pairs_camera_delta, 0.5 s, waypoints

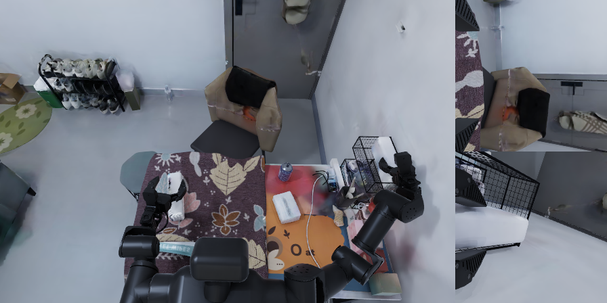R 723 33 1186, 21 -42 88, 92 -21 -32, 61. L -249 115 1204, 17 -63 76, 99 12 -12, 108. Camera 1321, -1 -55 -83

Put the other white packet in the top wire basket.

R: position x=-24 y=-24 z=-47 rotation rx=+1.7 ry=-2.5 rz=+1.8 grip=+20
